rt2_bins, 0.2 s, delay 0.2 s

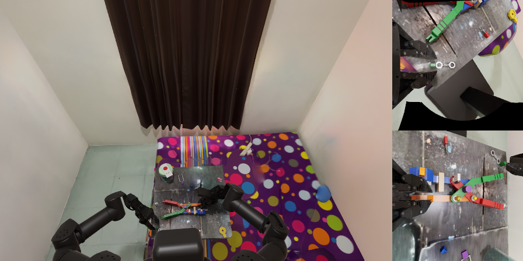R 437 -102 39, -3 50 -87, 100 5 0, 16. L 304 168 39, -32 -46 -83, -81 58 -1, 28. Camera -40 -46 1335, 65 -2 -76, 0 -100 2

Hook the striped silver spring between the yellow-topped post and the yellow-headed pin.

0 128 128 128 128 128 128 255 127 127 126 128 128 128 255
